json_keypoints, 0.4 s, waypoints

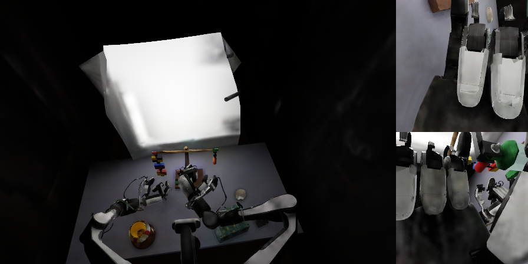R 432 -55 309, 68 -22 -69, -55 -78 -29, 67, tips 41 113 69, 43 20 77, 27 72 3, 40 72 -13, 54 69 -27. L 522 163 82, 92 -27 -29, -29 -96 -2, 64, tips 28 -109 70, 25 -19 73, 28 -67 7, 43 -64 -4, 59 -60 -15. Camera -71 -33 1175, 65 -4 -76, -9 -100 -3
{"right": {"points": [350.0, -28.2, 392.3, 455.9, -21.2, 321.5, 408.3, -89.0, 296.5], "thumb": [41.3, 112.7, 68.6], "index": [43.3, 20.3, 76.8], "middle": [27.2, 71.9, 3.0], "ring": [40.3, 72.1, -12.6], "little": [53.5, 69.0, -27.0]}, "left": {"points": [411.7, 195.3, 117.0, 509.8, 122.5, 81.3, 534.0, 203.4, 82.8], "thumb": [28.1, -108.9, 70.0], "index": [24.7, -18.7, 73.0], "middle": [27.6, -67.2, 6.7], "ring": [42.8, -63.9, -4.4], "little": [59.3, -59.8, -14.6]}}

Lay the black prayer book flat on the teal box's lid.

{"right": {"points": [363.6, -94.8, 383.8, 467.2, -89.9, 307.5, 400.7, -145.1, 271.2], "thumb": [41.4, 112.1, 68.6], "index": [43.4, 20.4, 76.8]}, "left": {"points": [411.2, 199.1, 122.6, 509.4, 123.2, 90.0, 535.0, 210.6, 90.8], "thumb": [28.1, -108.4, 70.0], "index": [24.8, -18.9, 73.0]}}
